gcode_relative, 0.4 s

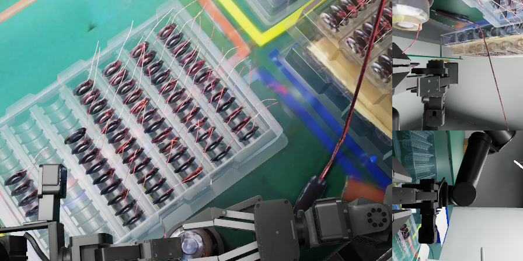R 223 7 177, 50 87 -3, 87 -50 0, 36. L 239 36 146, -50 -87 0, 0 1 100, 3. Camera 187 32 884, 21 -15 -97, -60 -80 0

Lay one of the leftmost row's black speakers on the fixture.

T1 G91 G1 X-1.6 Y-0.1 Z-10.9 A0.0 B0.0 C0.0 S36.9
T2 G91 G1 X-0.1 Y0.3 Z-0.6 A0.0 B0.0 C0.0 S0.0
